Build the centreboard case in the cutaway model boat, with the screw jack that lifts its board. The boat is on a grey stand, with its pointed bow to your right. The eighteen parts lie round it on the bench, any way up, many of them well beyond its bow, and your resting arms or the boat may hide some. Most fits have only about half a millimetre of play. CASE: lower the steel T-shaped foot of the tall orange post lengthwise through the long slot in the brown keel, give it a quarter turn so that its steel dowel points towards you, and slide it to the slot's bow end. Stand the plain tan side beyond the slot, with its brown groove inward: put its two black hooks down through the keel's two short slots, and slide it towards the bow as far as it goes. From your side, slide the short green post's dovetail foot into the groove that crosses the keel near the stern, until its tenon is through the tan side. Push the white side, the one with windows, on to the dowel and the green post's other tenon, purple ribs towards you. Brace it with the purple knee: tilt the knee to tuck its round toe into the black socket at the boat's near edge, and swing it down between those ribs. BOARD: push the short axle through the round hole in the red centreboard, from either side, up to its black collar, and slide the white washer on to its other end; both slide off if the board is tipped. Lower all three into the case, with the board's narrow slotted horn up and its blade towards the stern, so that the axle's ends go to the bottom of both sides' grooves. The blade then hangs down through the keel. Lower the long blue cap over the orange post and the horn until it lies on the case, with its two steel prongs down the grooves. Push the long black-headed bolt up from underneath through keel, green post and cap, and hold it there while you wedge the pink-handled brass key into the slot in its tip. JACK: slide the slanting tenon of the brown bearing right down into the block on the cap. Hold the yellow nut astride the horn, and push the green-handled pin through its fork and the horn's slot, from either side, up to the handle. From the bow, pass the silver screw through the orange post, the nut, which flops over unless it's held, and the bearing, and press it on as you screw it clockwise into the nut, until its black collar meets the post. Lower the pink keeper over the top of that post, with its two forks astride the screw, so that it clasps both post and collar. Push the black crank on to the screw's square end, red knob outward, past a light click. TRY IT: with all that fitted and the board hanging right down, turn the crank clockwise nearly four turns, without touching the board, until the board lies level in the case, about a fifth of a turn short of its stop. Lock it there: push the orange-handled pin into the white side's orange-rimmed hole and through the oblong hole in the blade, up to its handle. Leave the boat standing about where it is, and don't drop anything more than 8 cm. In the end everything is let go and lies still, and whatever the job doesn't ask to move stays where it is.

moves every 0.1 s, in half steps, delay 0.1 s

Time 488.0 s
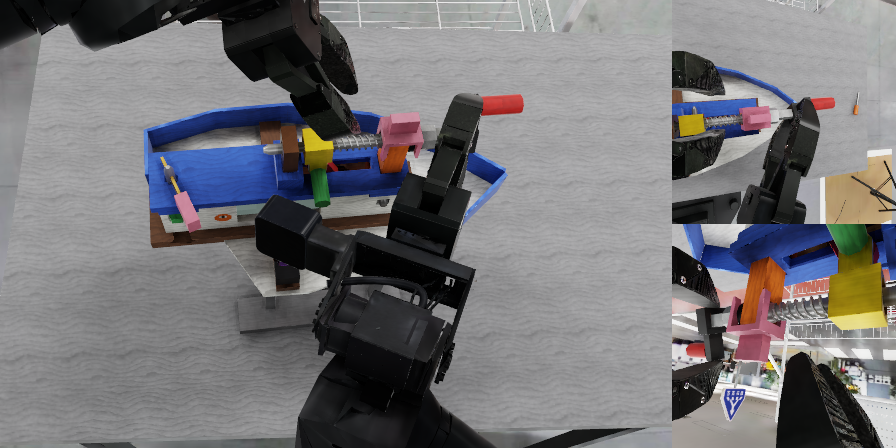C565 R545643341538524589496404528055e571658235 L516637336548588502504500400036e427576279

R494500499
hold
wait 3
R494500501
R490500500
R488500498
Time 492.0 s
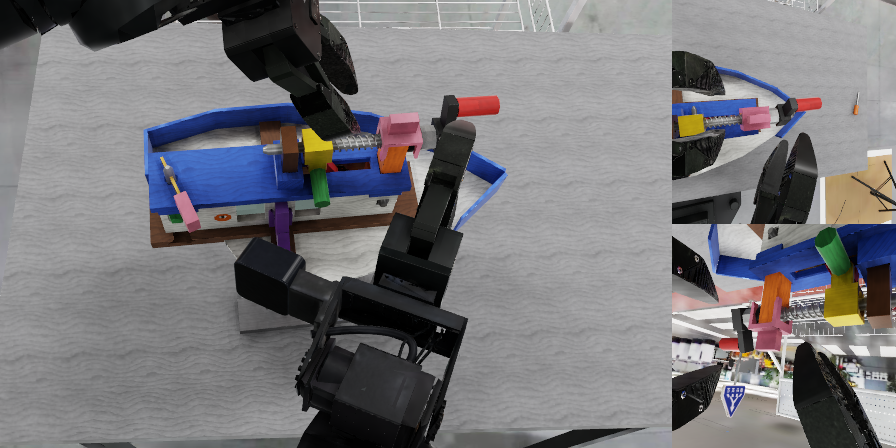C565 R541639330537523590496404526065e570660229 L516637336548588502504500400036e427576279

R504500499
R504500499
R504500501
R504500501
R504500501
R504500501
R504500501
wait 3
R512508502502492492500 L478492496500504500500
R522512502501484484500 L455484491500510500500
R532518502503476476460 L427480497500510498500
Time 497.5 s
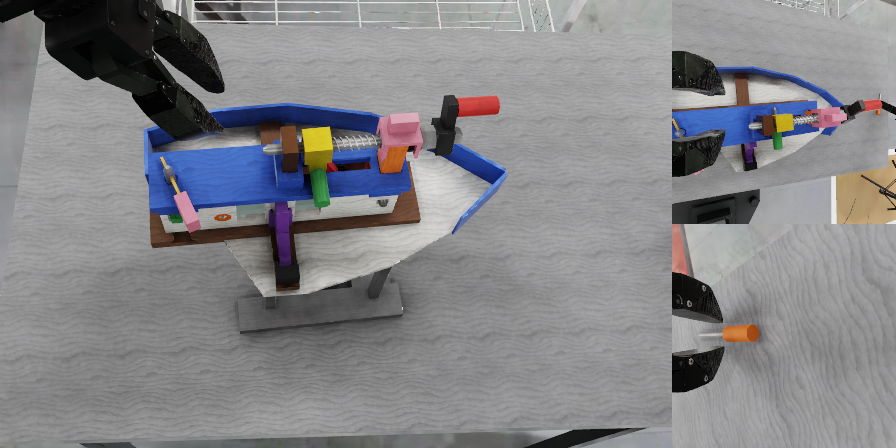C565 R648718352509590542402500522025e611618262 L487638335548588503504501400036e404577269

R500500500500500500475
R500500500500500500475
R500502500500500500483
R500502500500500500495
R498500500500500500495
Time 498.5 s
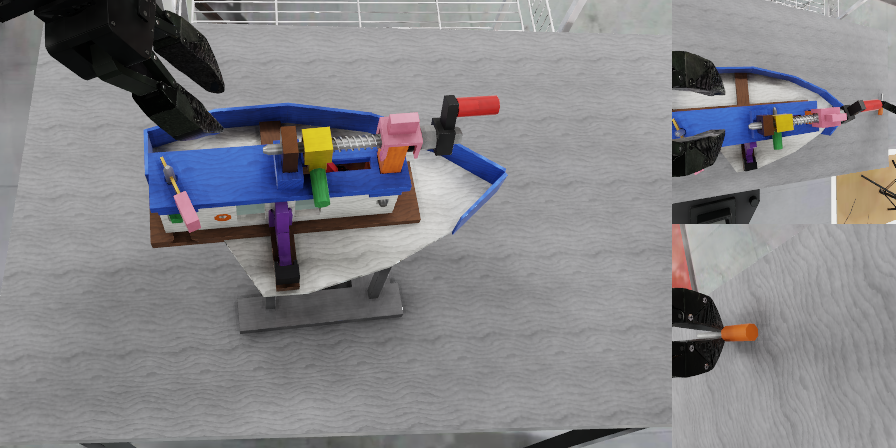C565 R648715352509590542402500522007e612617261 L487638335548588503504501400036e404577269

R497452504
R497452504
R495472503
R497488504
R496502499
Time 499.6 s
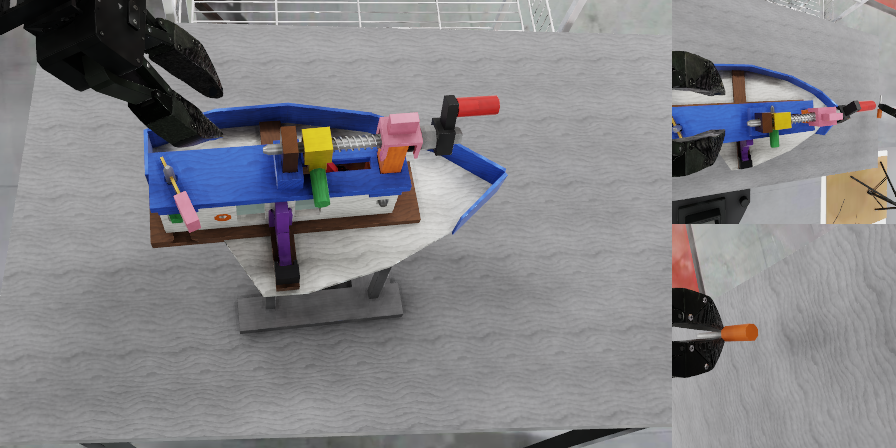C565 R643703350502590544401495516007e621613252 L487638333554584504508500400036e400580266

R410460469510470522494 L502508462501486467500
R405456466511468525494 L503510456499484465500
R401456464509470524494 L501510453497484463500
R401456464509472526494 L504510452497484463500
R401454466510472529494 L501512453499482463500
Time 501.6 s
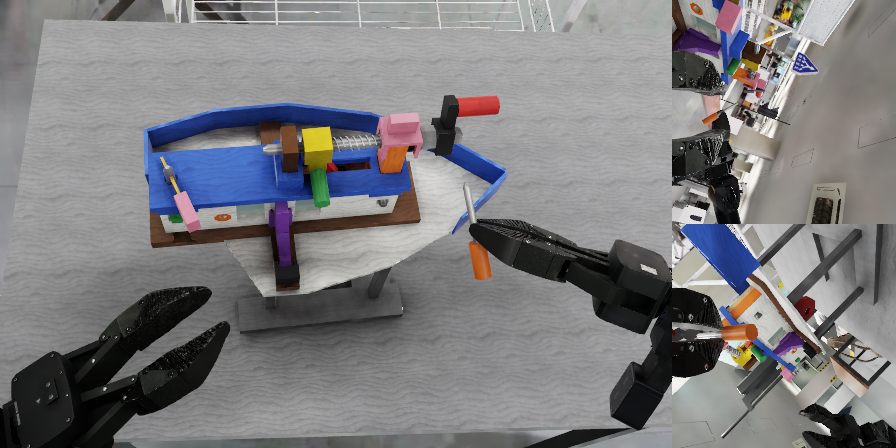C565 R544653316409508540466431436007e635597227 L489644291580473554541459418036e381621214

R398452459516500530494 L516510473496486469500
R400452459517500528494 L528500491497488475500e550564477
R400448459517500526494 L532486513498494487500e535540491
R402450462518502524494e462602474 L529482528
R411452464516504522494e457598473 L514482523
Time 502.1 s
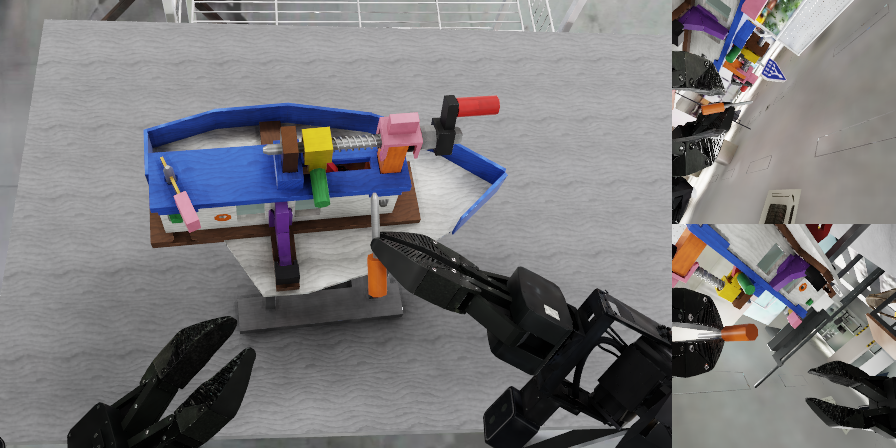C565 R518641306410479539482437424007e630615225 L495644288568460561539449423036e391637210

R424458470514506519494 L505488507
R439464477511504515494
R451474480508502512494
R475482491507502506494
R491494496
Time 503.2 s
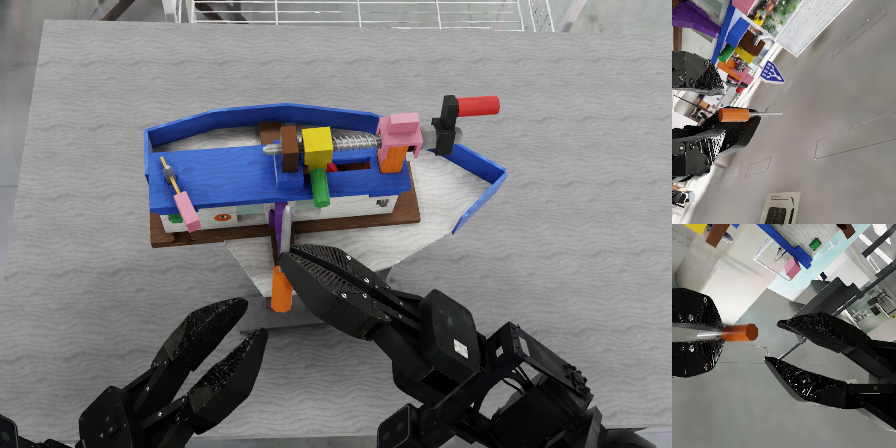C565 R501632299415463538487444418007e620633221 L497642291567460562541450424036e393638211

L514488511
L516492513
L514488513
L510490510
L509492508
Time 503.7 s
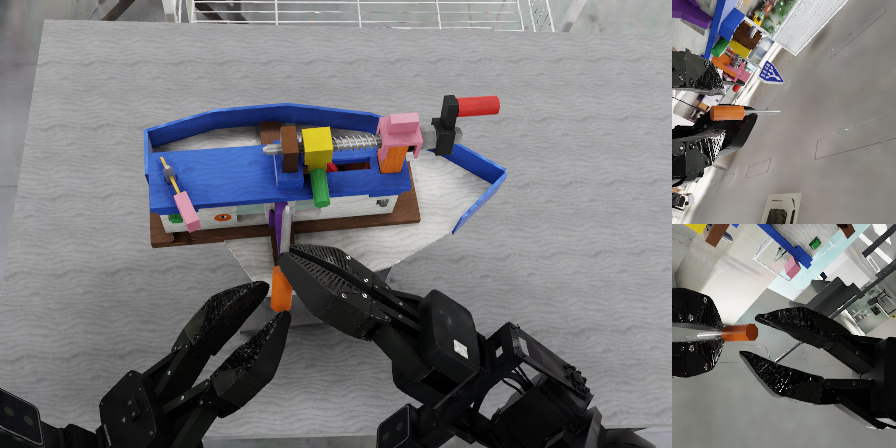C565 R501632299415463538487444418007e620633221 L501640294567460562541451423036e394639214

L509494508
L510492510
L510492512
L507494507
L502498502
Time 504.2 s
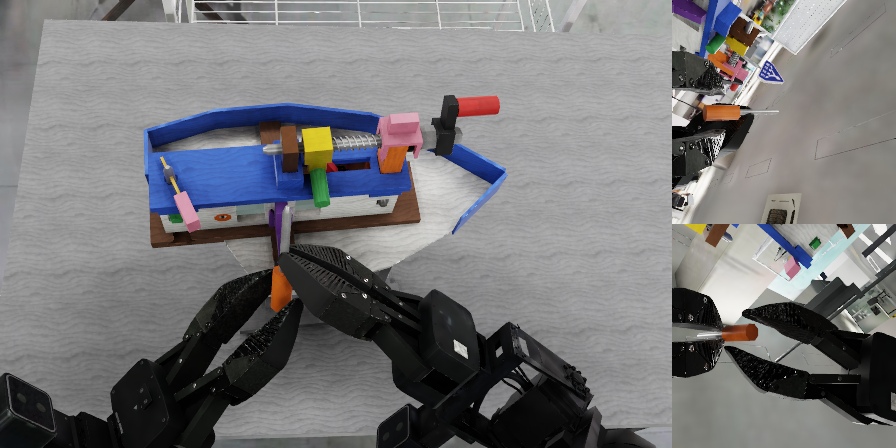C565 R501632299415463538487444418007e620633221 L503638296567460562541451423036e396640215

L500500500500500500464
L500500502500500500464
L500500502500500500473
L500500500500500500486
L500500500500500500486
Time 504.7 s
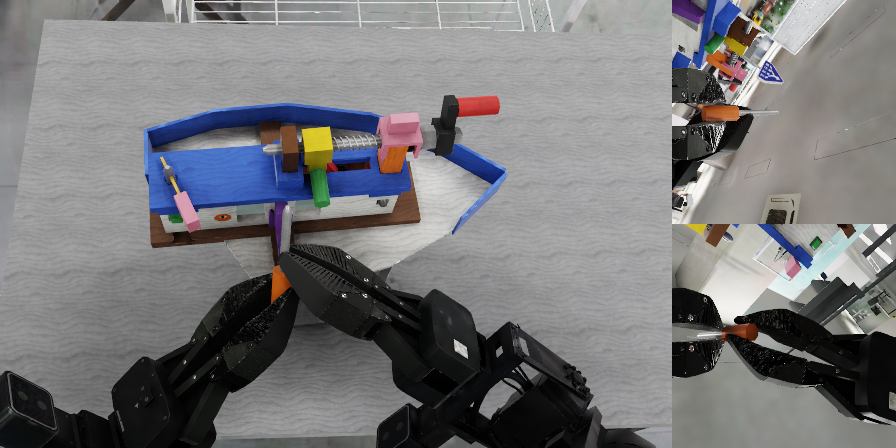C565 R501631300416463538487444418007e620633221 L503638296567459562541451423015e396640215

L500500500500500500486
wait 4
R500500500500500500514
R500500500500500500514
R500500500500500500512
R500500500500500500505
hold
hold
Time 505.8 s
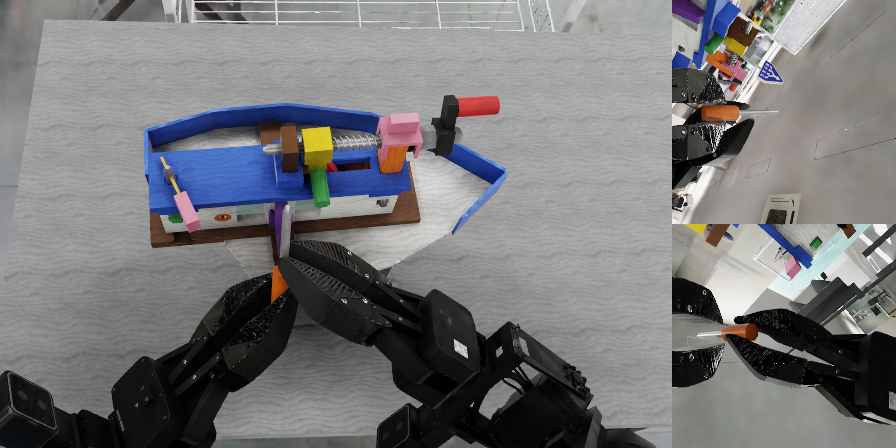C565 R501631300416463538487444418019e620633221 L503638296567460562541451423015e396640215

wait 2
R509504496
R518508493
R526512491
R528512491
R524512493
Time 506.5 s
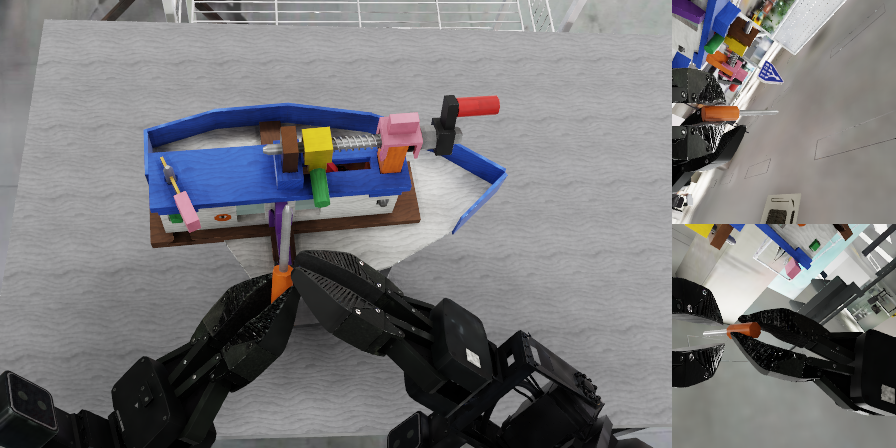C565 R505633297415462538488444418019e622631219 L503638296567460562541451423015e396640215

R517508497
R515508499
R515506497
R517508497
R517506497
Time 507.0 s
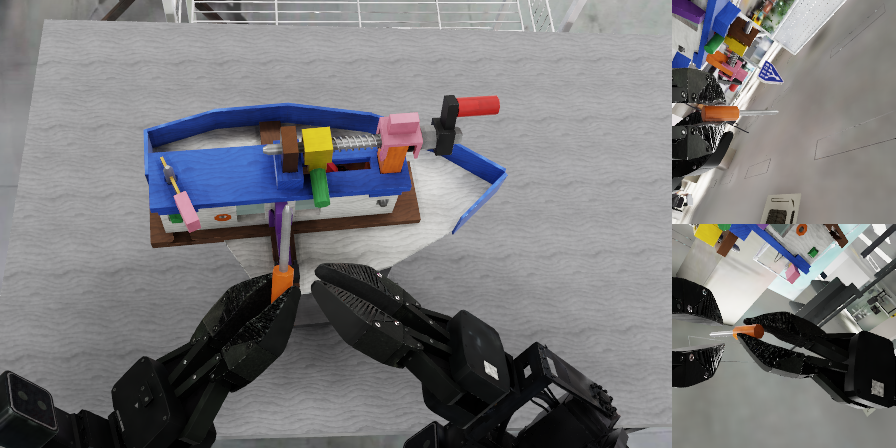C565 R508635296415463538488444418019e624629218 L503638296567460562541451423015e396640215

R515506497
R513506498
R508504502
R504502503
hold
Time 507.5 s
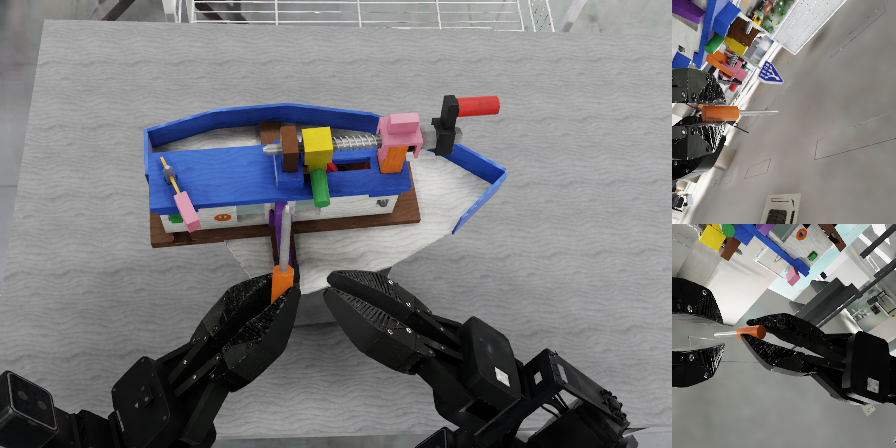C565 R511636295415463538488444418019e625626218 L503638296567460562541451423015e396640215

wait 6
R505488517497496495500 L496510499489500496490
R508478532492494488500 L492520500480502490490
R512458549491494482515 L486532497469504483490
R513452556490492480515 L484540497459502479490
R522444572486490479511 L480548496452504476490
R530446582482490476505 L479552494448504473490
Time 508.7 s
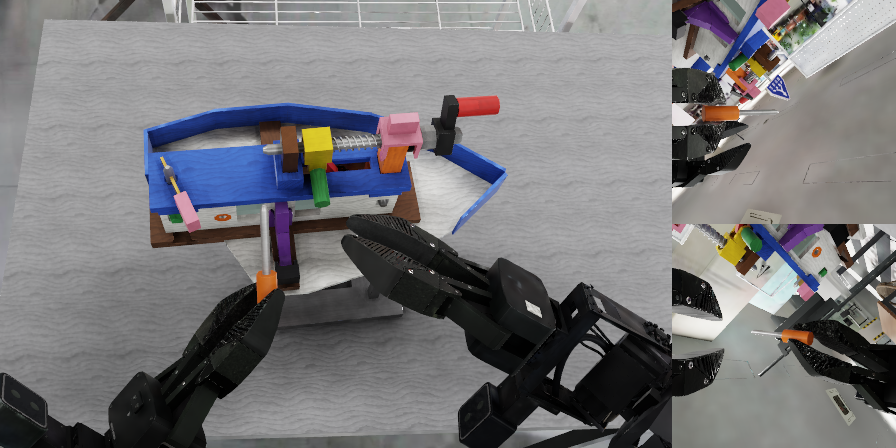C565 R514629307409479537483438424031e631614225 L500645296563468571532427439015e394639212

R543450588482494478500 L476552497446504475490
R551454590480496480500 L479552494444504472490
R559466592475498483500 L476548497448504473490e477472475
R564466595474500489500 L478546498450504474490e476470479
R571482590471502494500 L476542520461502480490
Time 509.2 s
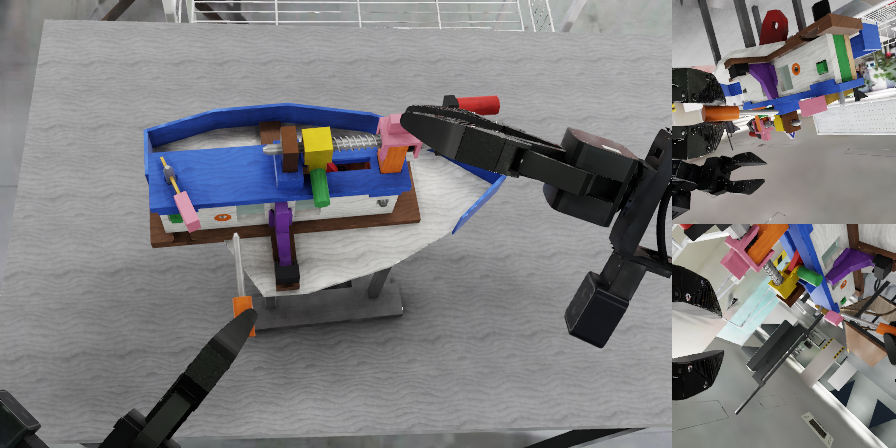C565 R526621328406504533475426438034e631605236 L494660295561491579508402482015e388633208

R578490587469504500500 L481538533472502486490
R584510576464504507500 L485526542487500493490
R588522567461504512500 L488518540
R585548542459504522500 L495508524
R580562520459504530500 L498502510
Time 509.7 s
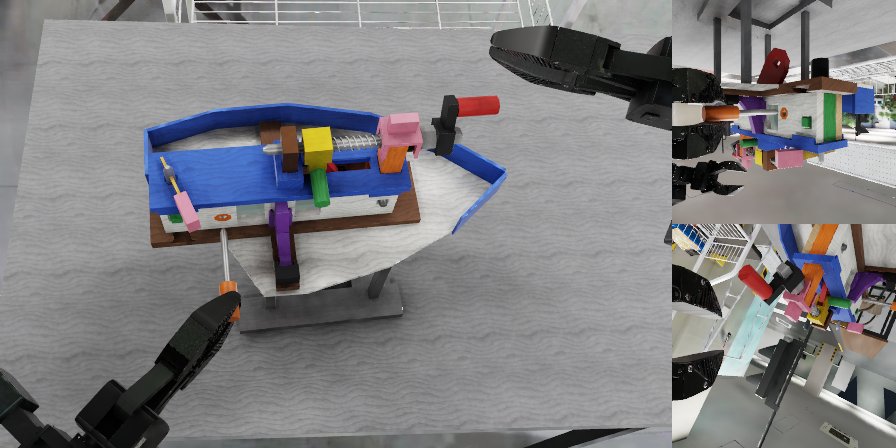C565 R546623346406510532479409465034e623609252 L491668302561499579499400500015e386630209

R557578493463500529500
R535572479474498529500
R497552475484498519500
R470536478490498508500
R474508487497498505500
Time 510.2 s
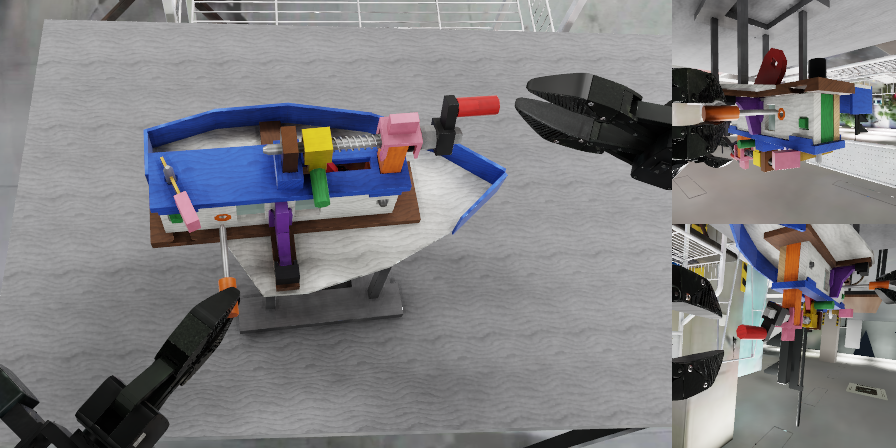C565 R554638343405496530500401488034e617614257 L491668303561499579499400499015e386630210

R491500496
R498496500
R496498499
R496498499
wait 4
R486498497
R475498495
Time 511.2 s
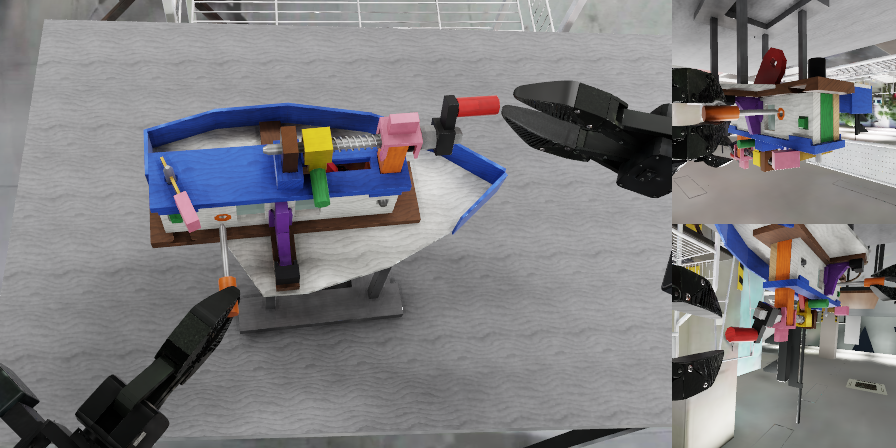C565 R552638342405495530502401489034e617616255 L491668303561499579499400499015e386630210

R483500492
R487502493
R486500497
R483500494
R487500495
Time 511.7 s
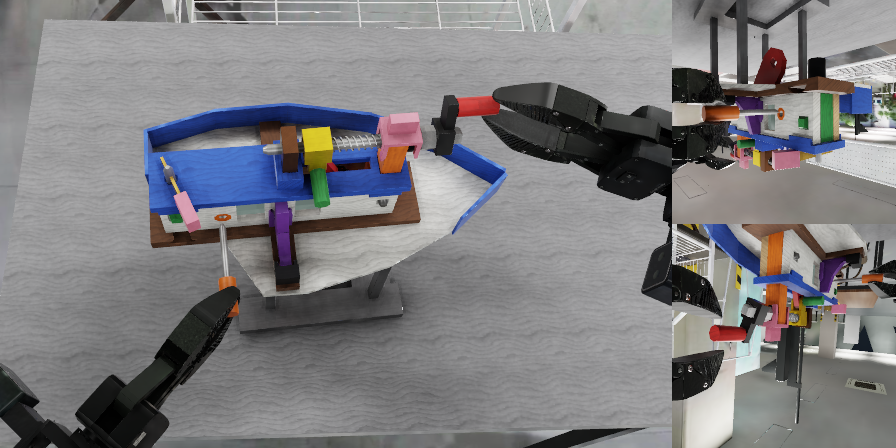C565 R547638341405495530502401489034e618617253 L491668303561499579499400499015e386630210

R493502496
R493500496
R489500496
R489500496502498500500
R495502497
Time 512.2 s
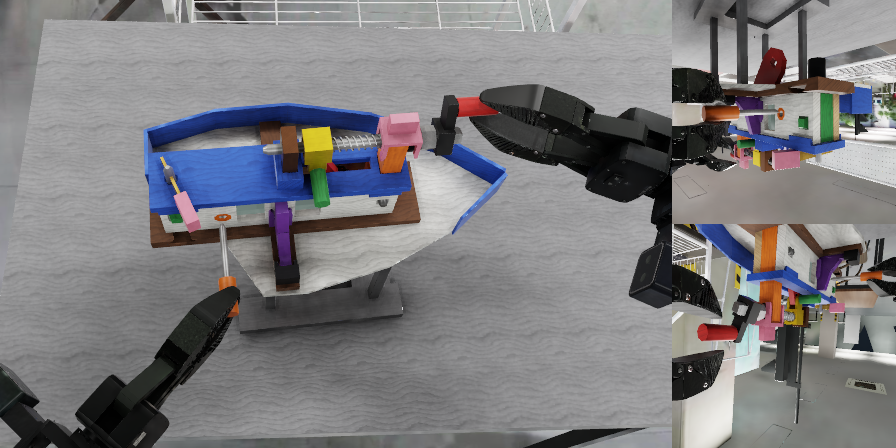C565 R544638340405494530502401488034e618618252 L491668303561499579499400499015e386630210

hold
R500500500500500500466
R500500500500500500466
R500500500500500500475
R500500500500500500483
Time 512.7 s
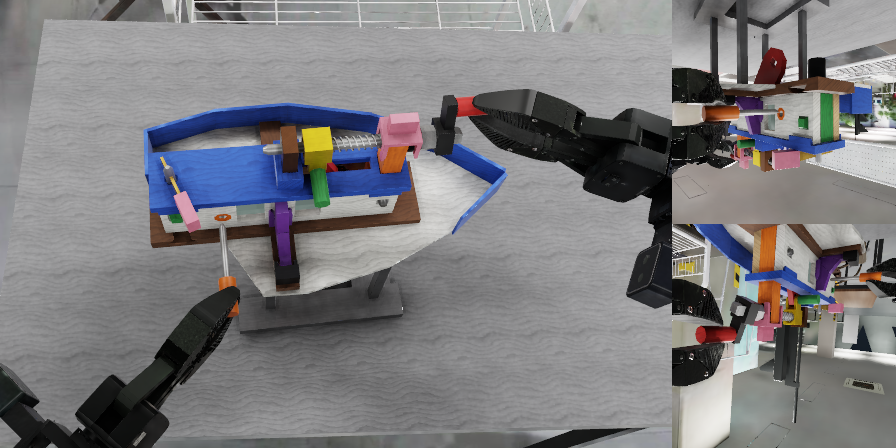C565 R544638340405494529502401488018e618618253 L491668303561499579499400499015e386630210

R500500500500500500483
R500500500500500500483
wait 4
R498508510
R498514522
R495522524
R498526520
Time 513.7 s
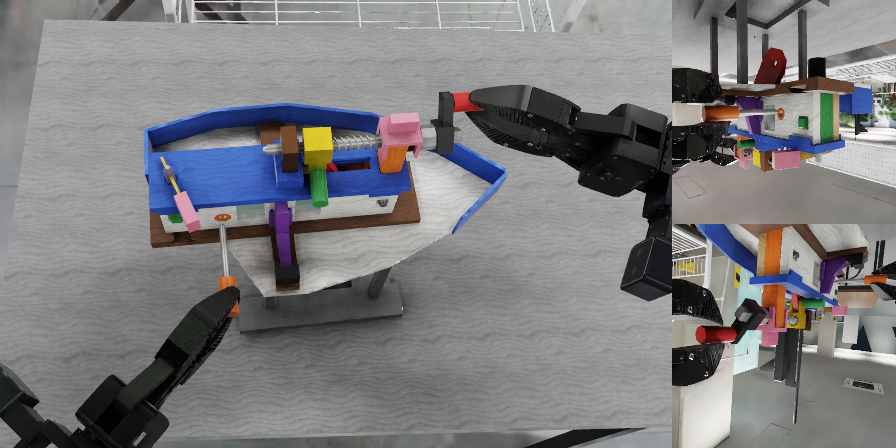C565 R543640343405494529502401487018e616619255 L491668303561499579499400499015e386630210

R500530512
R501532506
R500534500
R499536494
R501534486
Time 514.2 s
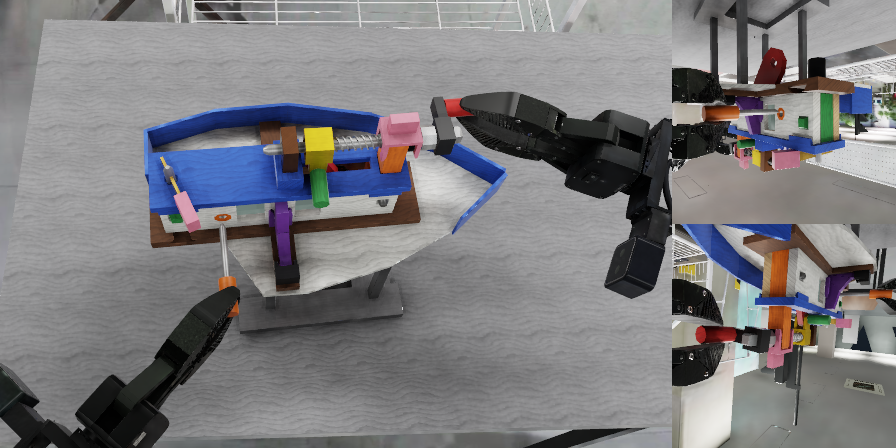C565 R543647345405494529503401487018e612620258 L491668303561499579499400499015e386630210

R502532480
R504526472
R504520468
R504510468
R504504468
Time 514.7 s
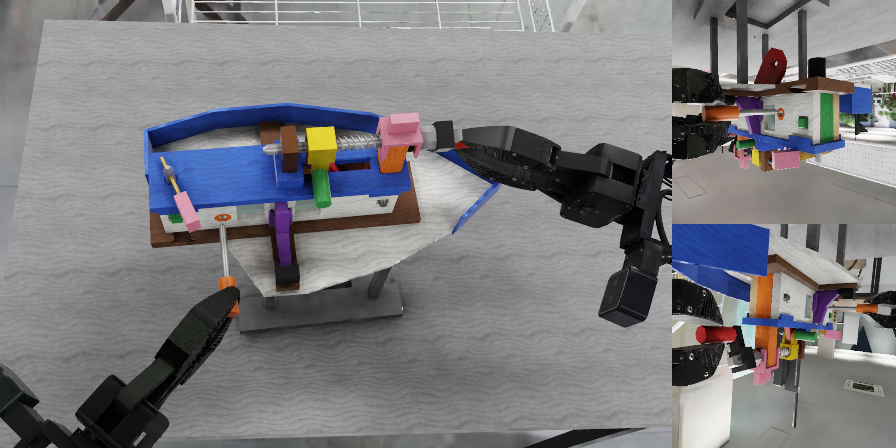C565 R544653339405494529502401488018e615622254 L491668303561499579499400499015e386630210

R505496466
R505490466
R504482470
R501478474
R502472482
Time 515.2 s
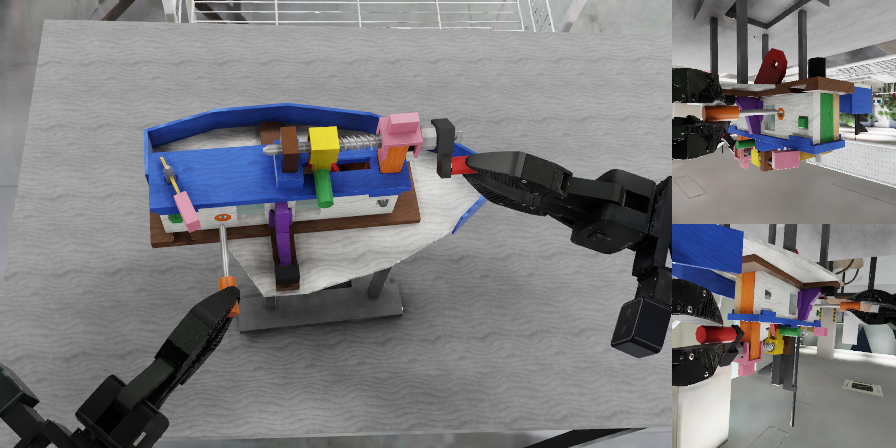C565 R545651331405494529502401488018e620621246 L491668303561499579499400499015e386630210

R501470486
R501468494
R500466498
R499466506
R498466512
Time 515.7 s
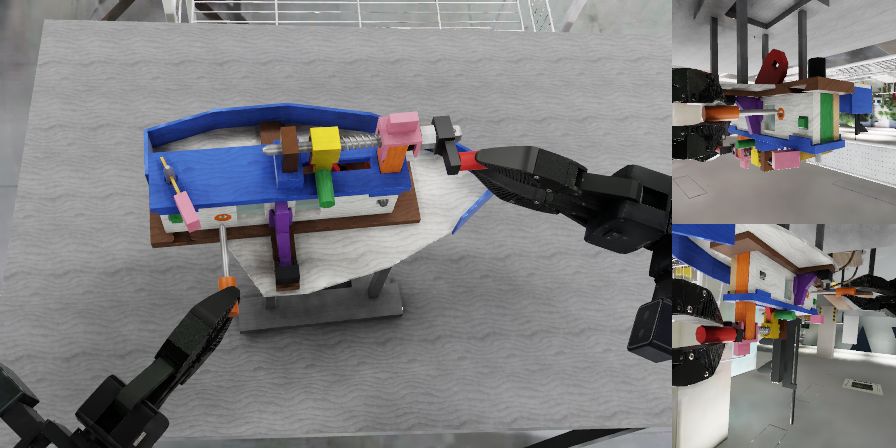C565 R545644330405494529502401488018e624617243 L491668303561499579499400499015e386630210

R498472518
R497476524
R496482528
R496488530
R496498532
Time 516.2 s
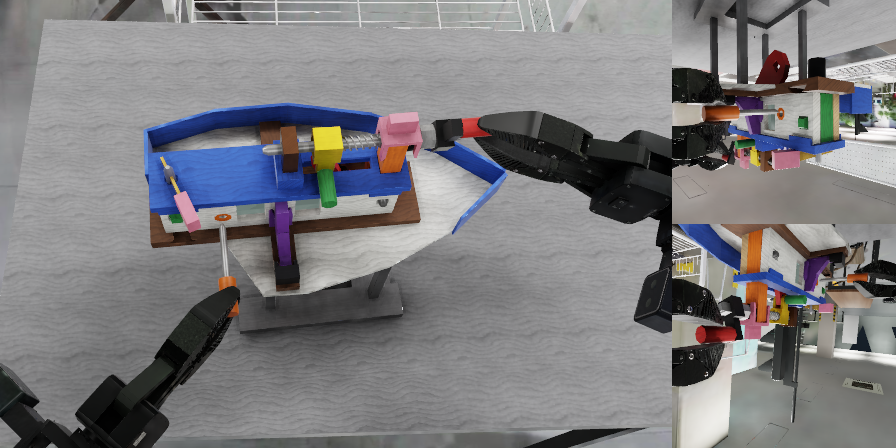C565 R544638335405494529502401487018e622617247 L491668303561499579499400499015e386630210

R497502534
R498510532
R498516528
R497522524
R498526520
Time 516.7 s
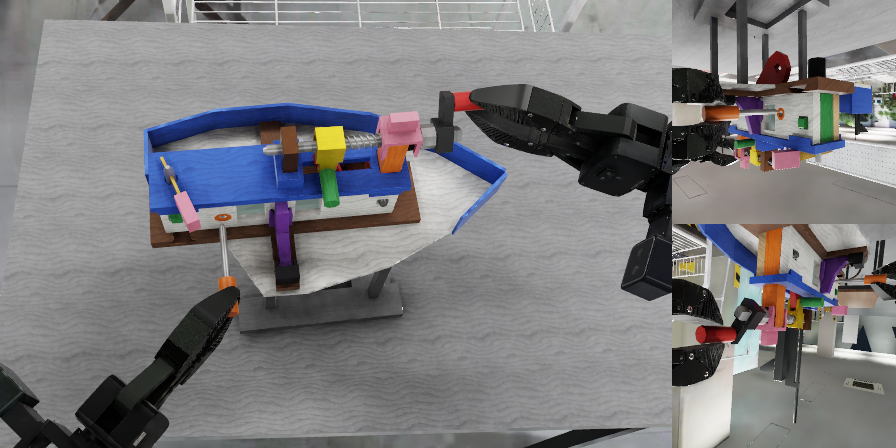C565 R543640343405494529502401487018e616618255 L491668303561499579499400499015e386630210

R498532512
R499534506
R500536500
R501536494
R503534486
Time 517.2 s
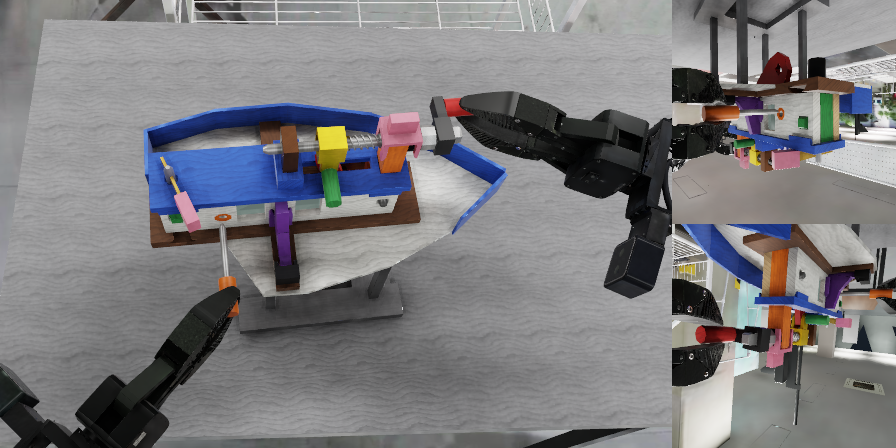C565 R543647345405494529503401487018e612620258 L491668303561499579499400499015e386630210

R502534478
R504526472
R504522470
R504510468
R505504466
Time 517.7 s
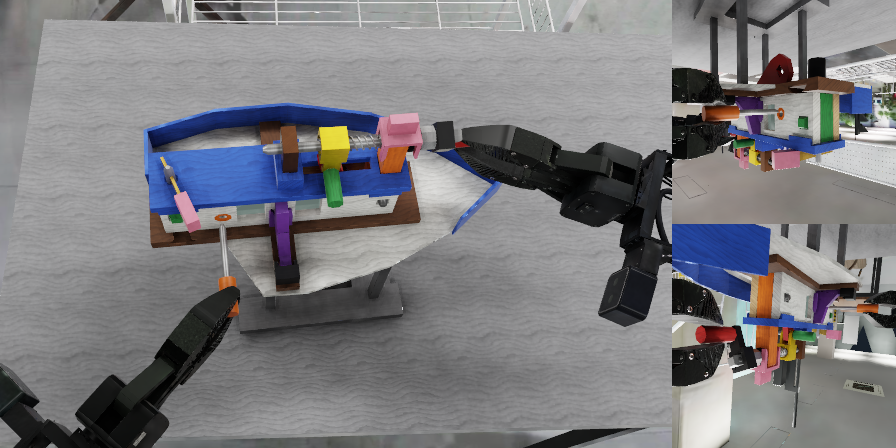C565 R544653339405494529502401487018e615622254 L491668303561499579499400499015e386630210

R503496466
R502490468
R504482470
R503478474
R502472480
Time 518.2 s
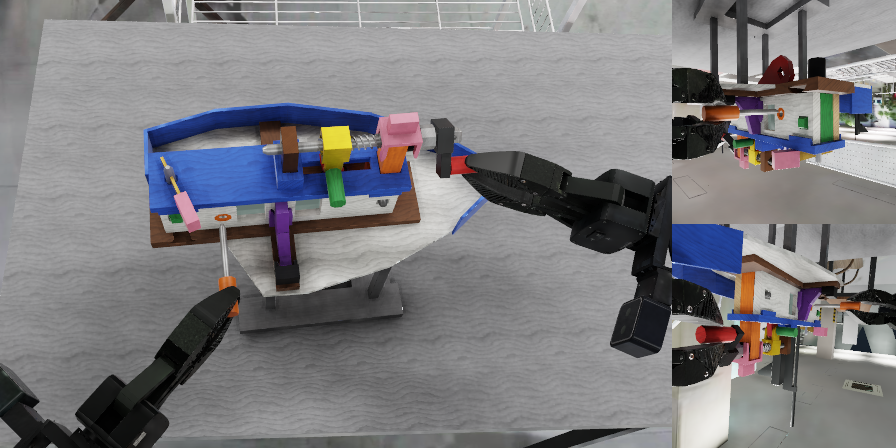C565 R545651331405494529502401488018e621620246 L491668303561499579499400499015e386630210

R501470486
R501466494
R500466498
R499466506
R498466512
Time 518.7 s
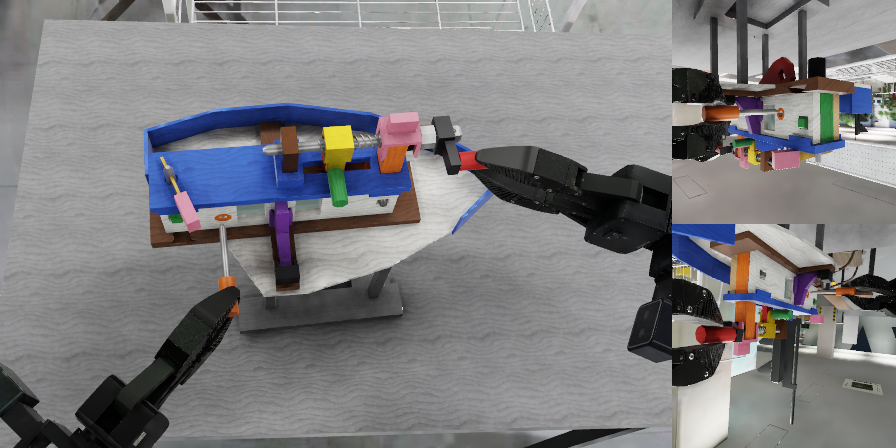C565 R545644329405494529502401488018e624617243 L491668303561499579499400499015e386630210

R498470520
R497476524
R497484526
R498490522
R498494520
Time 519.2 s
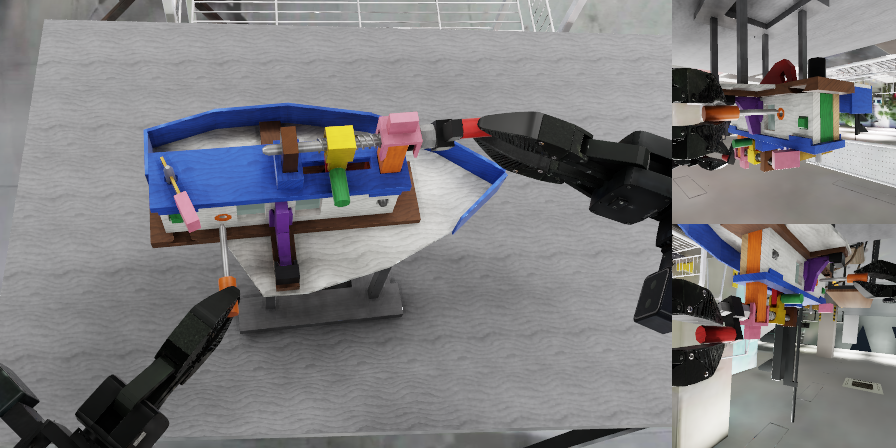C565 R544638335405494529502401487018e622617247 L491668303561499579499400499015e386630210

R500498512e487510512
R500500510
R500502512
R499502514
R497504514
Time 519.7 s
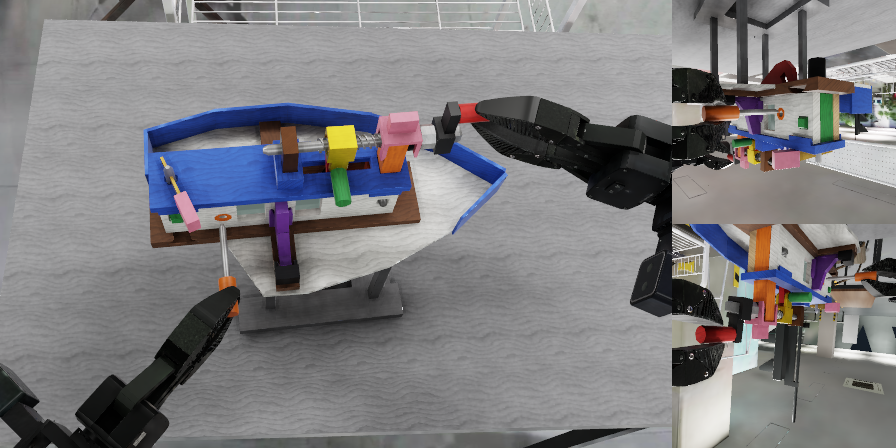C565 R544638338405494529502401487018e619618250 L491668303561499579499400499015e386630210

R498504510
R499502504
hold
hold
hold
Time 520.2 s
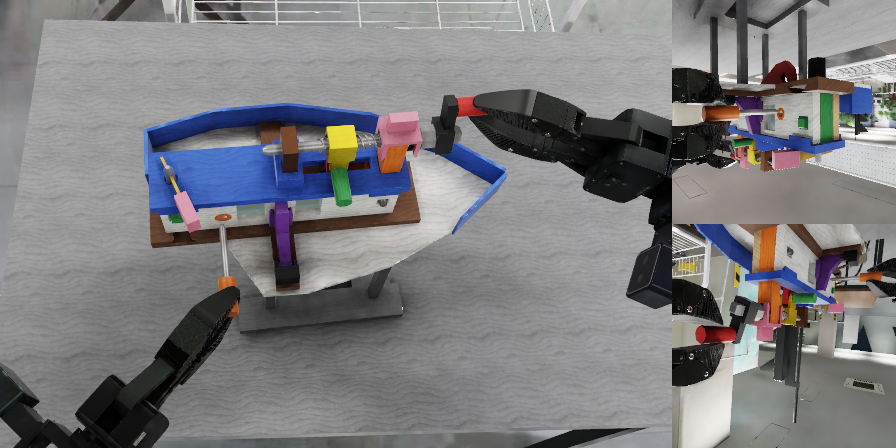C565 R544638340405494529502401487018e618619252 L491668303561499579499400499015e386630210

R498506510
R498512522
R497520524
R498524520
R499530514
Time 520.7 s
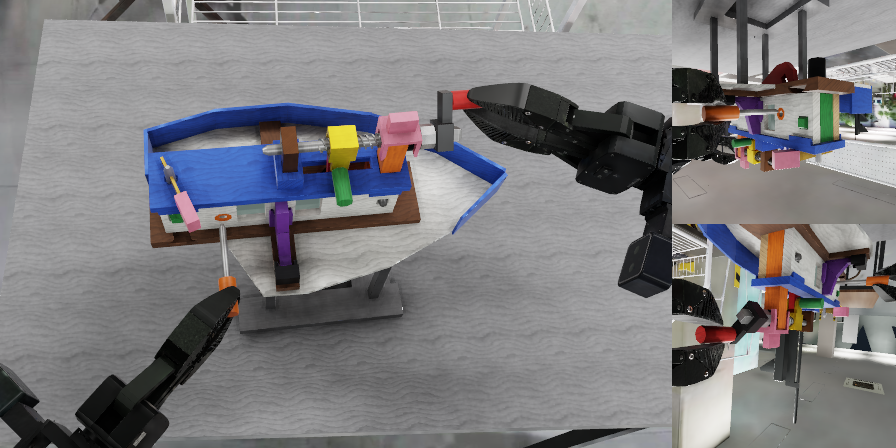C565 R543641344405494529502401487018e615619256 L491668303561499579499400499015e386630210

R500532510
R500534502
R501534496
R502534488
R501534484
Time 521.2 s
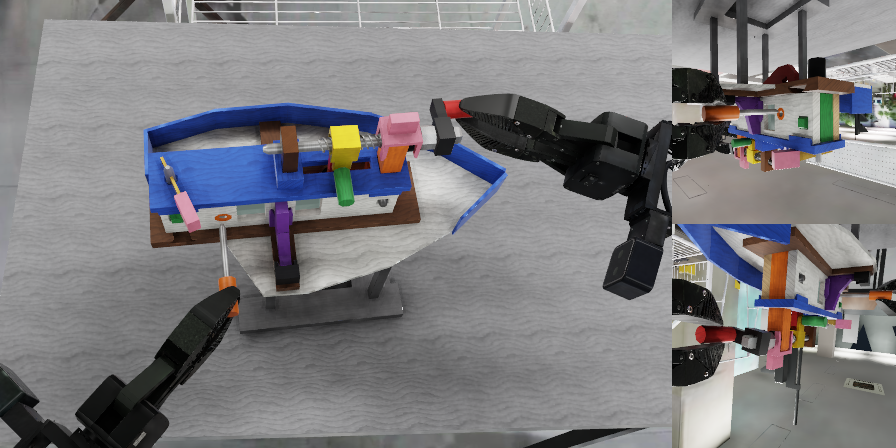C565 R543648345405494529503401487018e612621258 L491668303561499579499400499015e386630210

R503528476
R504524472
R504516470
R504508468
R505500466
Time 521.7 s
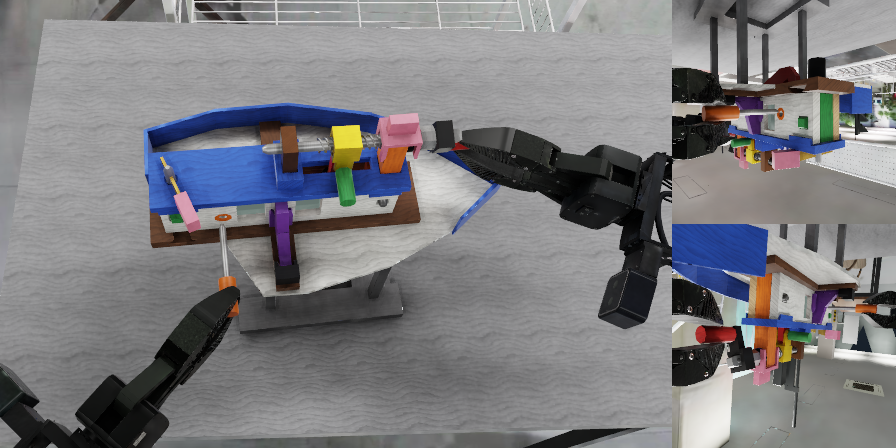C565 R544653339405494529502401488018e615623253 L491668303561499579499400499015e386630210

R504494468
R504486470
R504482472
R502476478
R504472482
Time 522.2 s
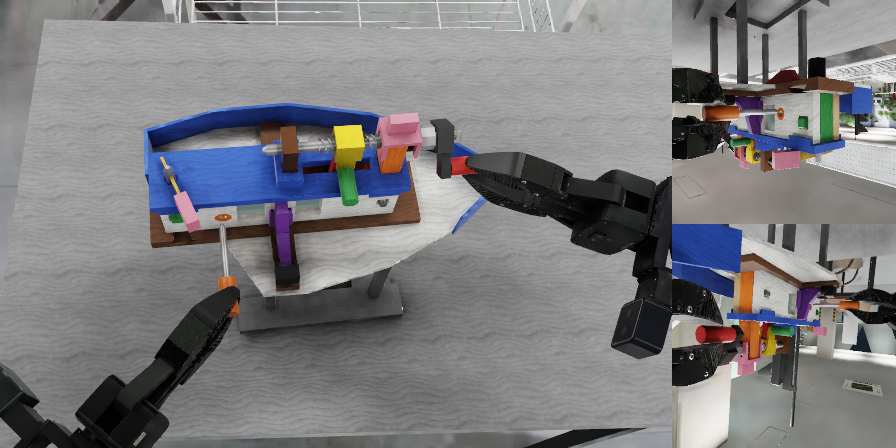C565 R545651331405494529502401488018e620621246 L491668303561499579499400499015e386630210

R502468488
R501468494
R500468502
R499468506
R499466514
